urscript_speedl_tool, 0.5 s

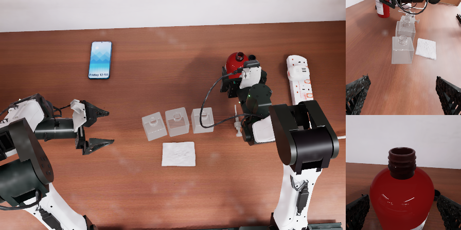R 202 808 504, -14 16 98, 99 0 14, 87. L -201 794 297, 89 42 18, 23 -9 -97, 86. Camera 899, -1 92 39, 100 1 0

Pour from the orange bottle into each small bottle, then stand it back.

speedl(in_tool([0.003, 0.000, 0.028, 0.00, 0.00, 0.00]), a=5) # right
rq_move(0) # right
speedl(in_tool([0.000, 0.000, 0.002, -0.02, 0.00, 0.01]), a=5) # left
rq_move(4) # left
